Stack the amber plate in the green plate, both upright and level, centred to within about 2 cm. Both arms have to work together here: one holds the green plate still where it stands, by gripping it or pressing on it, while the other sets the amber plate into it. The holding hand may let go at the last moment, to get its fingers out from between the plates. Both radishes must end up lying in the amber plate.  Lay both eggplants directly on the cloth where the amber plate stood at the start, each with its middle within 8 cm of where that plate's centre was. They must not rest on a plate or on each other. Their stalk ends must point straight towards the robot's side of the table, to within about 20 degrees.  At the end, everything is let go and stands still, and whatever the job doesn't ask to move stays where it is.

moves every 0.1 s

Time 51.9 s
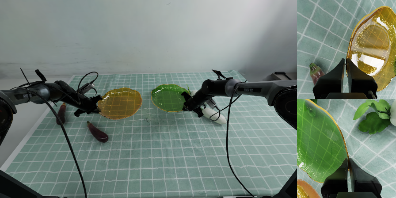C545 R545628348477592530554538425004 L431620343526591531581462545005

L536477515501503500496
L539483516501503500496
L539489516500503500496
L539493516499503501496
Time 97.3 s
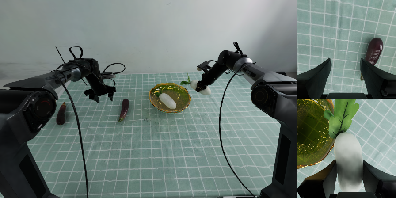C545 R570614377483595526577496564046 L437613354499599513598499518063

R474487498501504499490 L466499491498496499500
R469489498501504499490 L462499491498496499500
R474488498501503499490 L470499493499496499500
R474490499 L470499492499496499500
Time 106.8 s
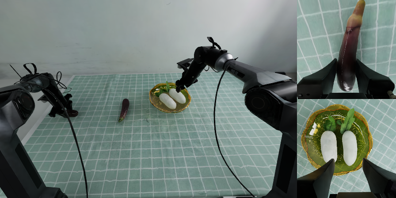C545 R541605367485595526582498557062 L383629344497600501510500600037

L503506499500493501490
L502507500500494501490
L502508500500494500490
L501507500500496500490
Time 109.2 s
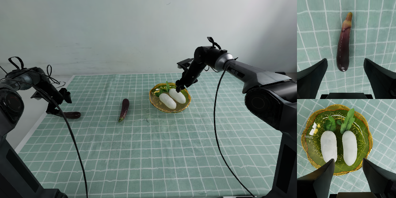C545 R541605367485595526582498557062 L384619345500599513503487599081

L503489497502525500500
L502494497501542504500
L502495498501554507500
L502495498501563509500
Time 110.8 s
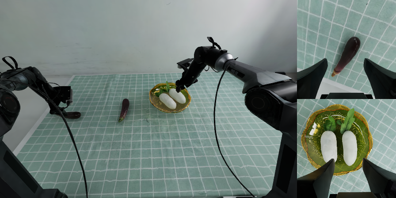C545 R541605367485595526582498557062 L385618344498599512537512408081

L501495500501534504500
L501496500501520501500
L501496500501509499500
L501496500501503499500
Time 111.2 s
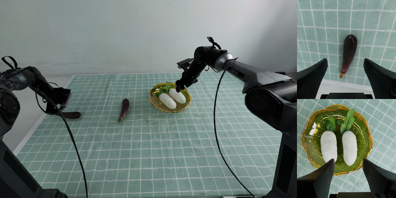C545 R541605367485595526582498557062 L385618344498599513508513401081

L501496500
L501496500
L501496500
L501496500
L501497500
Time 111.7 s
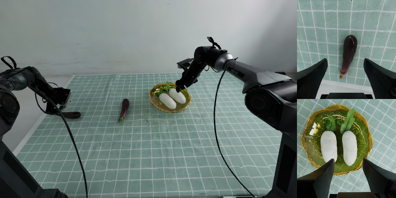C545 R541605367485595526582498557062 L385618344499599513508513401081

L501497500
L500497500
L500497500
L500498500
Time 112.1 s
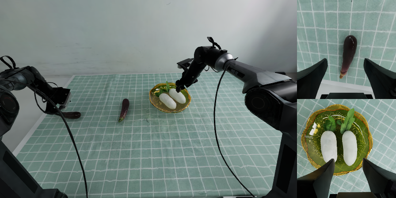C545 R541605367485595526582498557062 L385617344499599513508513401081

hold
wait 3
L497508501499499499500
L495517500497498498500
L495526501496498497500
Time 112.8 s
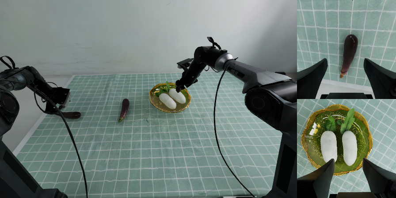C545 R541605367485595526582498557062 L384618344500599513509513401081

L496531500495499497500
L497530500495499497500
L498525502497499498500
L498521502498499499500
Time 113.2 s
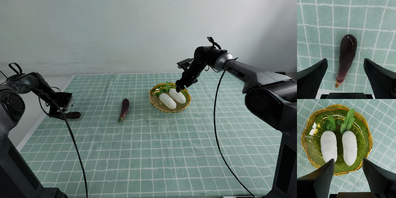C545 R541605367485595526582498557062 L384626343503600507510507401081

L498517503
L498515503499499499500
L498515503
L499515502498500499500
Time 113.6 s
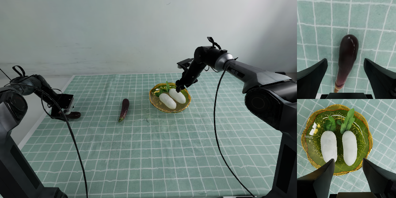C545 R541605367485595526582498557062 L384629343504600506511506401081

L499515502
L499513502
L499511501
L499508502
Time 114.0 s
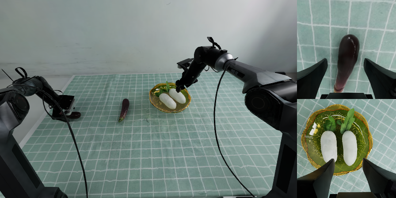C545 R541605367485595526582498557062 L384631343505600505511504401081

L499507502
L499507502
L499506502
L500505501
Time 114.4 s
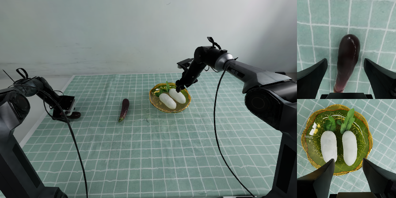C545 R541605367485595526582498557062 L384633344505600505511504401081

L500503501
hold
hold
hold
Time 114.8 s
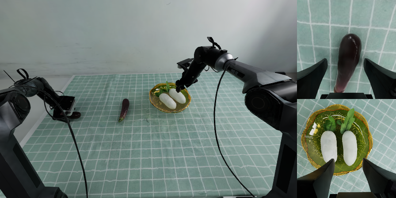C545 R541605367485595526582498557062 L384633344504600505511505401081

hold
hold
L500500499500500500460
L500500499500500500460
L500500500500500500460
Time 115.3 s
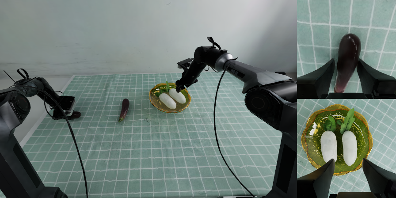C545 R541605367485595526582498557062 L383633344504600505511505401044

L500500499499500500460
L500500499500500500461
L500500499500499500463
L500500499500500500464
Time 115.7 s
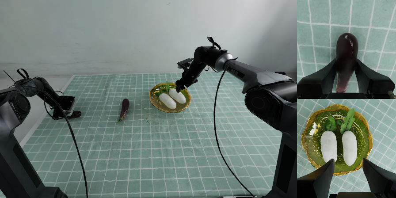C545 R541605367485595526582498557062 L383633344504600505511505401037

L500500500500500500464
L501494500
L500488500
L502474500503498501490
L504459501505496503490
L512457503506490503490
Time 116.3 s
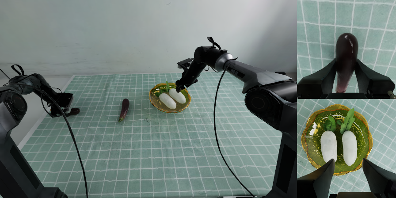C545 R541605367485595526582498557062 L384625345502600510513509401037

L521464502504484501490
L529476502501480499490
L532484503499477498490
L533489504499475498490
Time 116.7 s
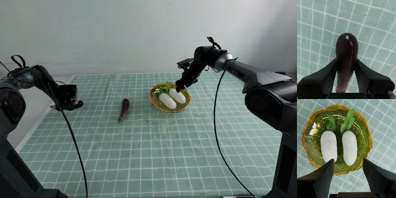C545 R541605367485595526582498557062 L392618348500599513534512407037

L533491503499474498490
L533493503499474498490
L532495505500474499490
L531496505500475499490
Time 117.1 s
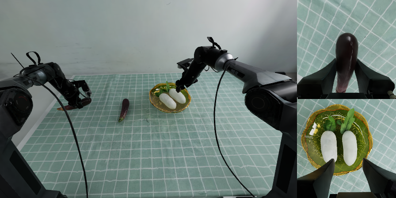C545 R541605367485595526582498557062 L404616349499599511559509420037

L531496506500475499490
L530496507501474498490
L530495507502474499490
L530495508502474499490
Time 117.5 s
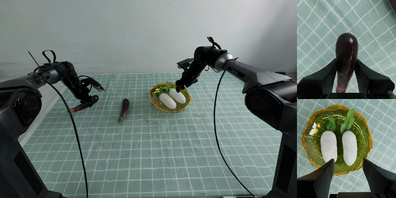C545 R541605367485595526582498557062 L415617351498600509579507440037

L530495509502474499490
L530496510503474499490
L530497511503474498490
L530501510503475498490
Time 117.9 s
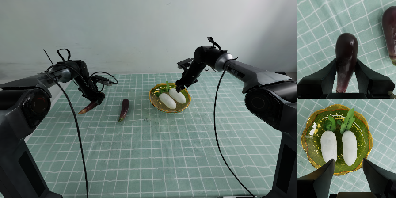C545 R541605367485595526582498557062 L426616354497599510593507465037

L530504510502475498490
L530508511502475499490
L530510512502475499490
L524516510500479499490
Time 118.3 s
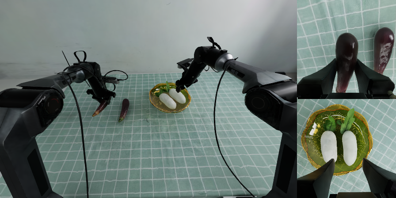C545 R541605367485595526582498557062 L436620356496600509599505491037

L517519508499484500490
L510518506499489500490
L505516505499494501490
L502513505500497501490
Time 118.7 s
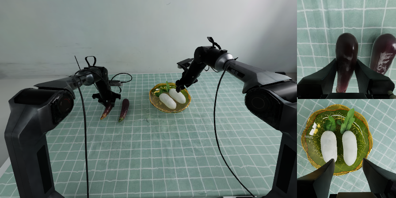C545 R541605367485595526582498557062 L440626356495600505600505502037

L500510506
L500508506
L500507505501499501490
L500508503
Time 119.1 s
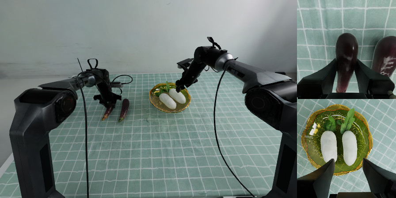C545 R541605367485595526582498557062 L440630357495600504600505503037

L500508503
L500507503
L500505502
L500503502
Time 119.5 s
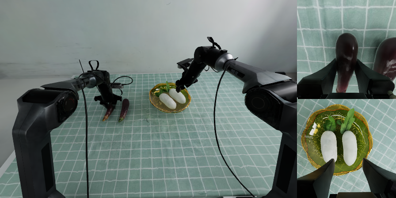C545 R541605367485595526582498557062 L440632357495600504600504504037

L500502501
hold
hold
hold
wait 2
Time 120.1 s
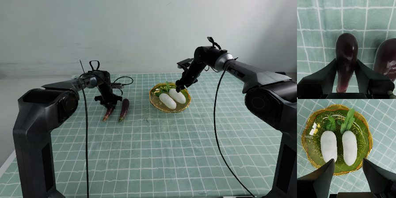C545 R541605367485595526582498557062 L440632358495600505600505504037

hold
hold
hold
hold
L500500500499500500524
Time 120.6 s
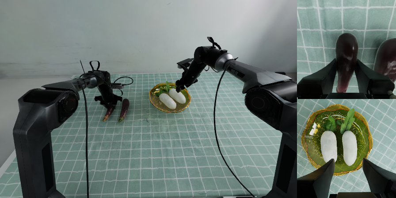C545 R541605367485595526582498557062 L440632358494600505600506504039

L500499500499500500524
L500495500500500500519
L500489500
L500472498503501500500
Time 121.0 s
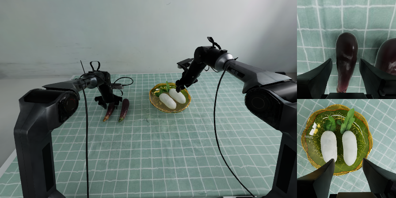C545 R541605367485595526582498557062 L440633357494600504600506504059

L501456496506501500500
L500444488508501500500
L498443479508501499500
L497457477505500500500
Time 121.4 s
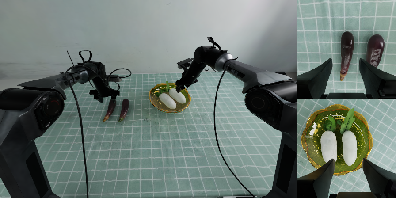C545 R541605367485595526582498557062 L440616355495599514600505504059

L496471480
L497485487
L498493492
L499496495
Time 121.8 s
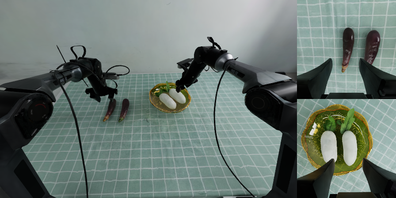C545 R541605367485595526582498557062 L440611351495599515600505504059

L499497496
L499496497
L499497498
L499498498
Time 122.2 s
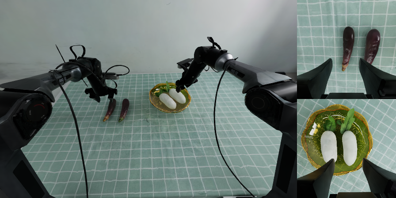C545 R541605367485595526582498557062 L439611351494599514600505504059

hold
hold
hold
hold
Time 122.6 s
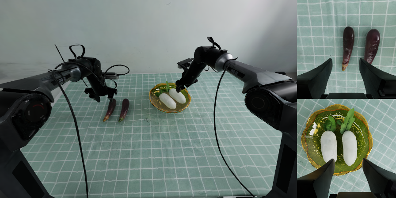C545 R541605367485595526582498557062 L439610350494599514600505504059

hold
hold
hold
hold
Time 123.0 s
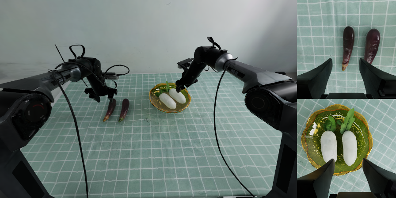C545 R541605367485595526582498557062 L439610350494599514600505504059

hold
hold
hold
hold
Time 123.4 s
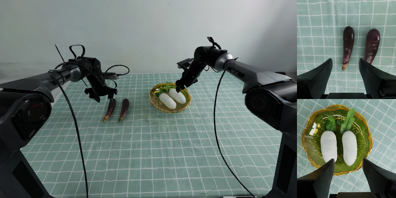C545 R541605367485595526582498557062 L439610350494599514600505504059

hold
hold
hold
hold
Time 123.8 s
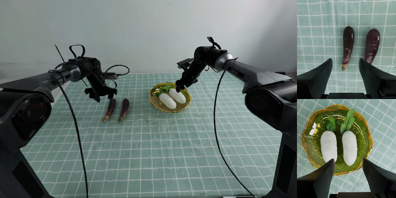C545 R541605367485595526582498557062 L439610350494599514600505504059

done
